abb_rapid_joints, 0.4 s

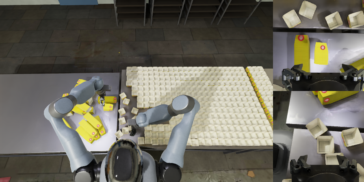R joints -125 -71 67 118 85 -20 -4, 313 12 84, -1 35 -94, 100 6 1, 78. L joints 120 64 -62 -76 -55 22 57, 558 233 171, 0 1 -100, -100 -1 0, 103. Camera -5 -44 1328, 50 -1 -87, -2 -100 0
T_ROB_R: MoveAbsJ [-125.5,-70.6,66.9,117.9,84.7,-19.7,-3.7], vmax, fine, tool0;
T_ROB_R: g_MoveTo 77.8;
T_ROB_L: MoveAbsJ [119.7,64.3,-61.5,-75.7,-55.4,21.9,57.1], vmax, fine, tool0;
T_ROB_L: g_MoveTo 102.6;

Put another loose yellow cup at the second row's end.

T_ROB_R: MoveAbsJ [-125.9,-71.4,67.5,116.6,85.2,-19.9,-4.2], vmax, fine, tool0;
T_ROB_R: g_MoveTo 77.7;
T_ROB_L: g_MoveTo 102.8;
